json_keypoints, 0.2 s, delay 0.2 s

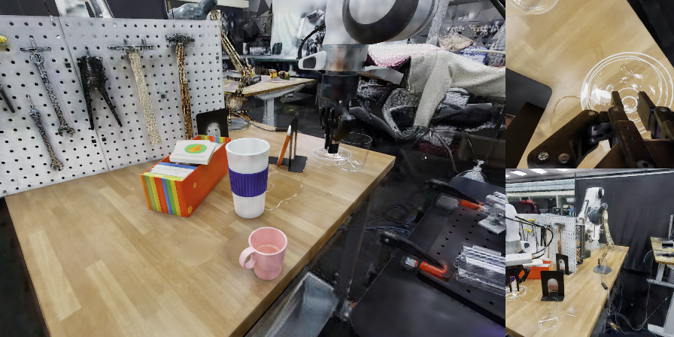R 392 36 121, -2 2 -100, -82 57 3, 22. Camera 111 532 346, 67 -58 -46, -67 -75 -2
{"arm": {"points": [394.2, 33.9, 241.4, 409.5, 24.1, 120.9, 374.7, 48.2, 122.0]}}

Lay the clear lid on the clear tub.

{"arm": {"points": [408.0, -31.8, 277.7, 414.5, -38.6, 157.7, 400.9, -23.9, 157.8]}}
